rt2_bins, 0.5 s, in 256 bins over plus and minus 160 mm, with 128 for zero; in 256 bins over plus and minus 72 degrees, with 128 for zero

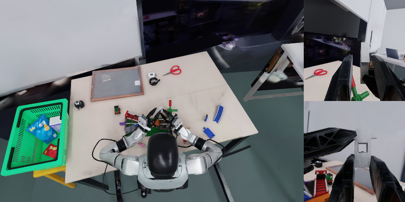R 299 -8 212, 61 70 38, 71 -69 13, 20. L 292 20 239, 69 -61 39, -70 -70 13, 25. Camera -153 31 1095, 51 2 -86, -1 -100 -2

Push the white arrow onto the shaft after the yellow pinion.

0 127 120 140 134 140 132 255 162 173 185 98 126 132 161
